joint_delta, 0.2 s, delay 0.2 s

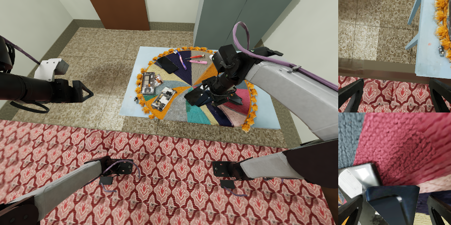R joints 19 103 91 -68 0 85, 352 -188 26, 15 6 -99, -90 -40 -16, 85. L joints 14 75 90 -80 6 10, 272 356 163, 44 -1 -90, 3 -100 2, 86. Camera 88 7 459, 36 3 -93, 2 -100 -2

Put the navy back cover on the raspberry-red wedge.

R500505503501501498495 L500500500500500500501
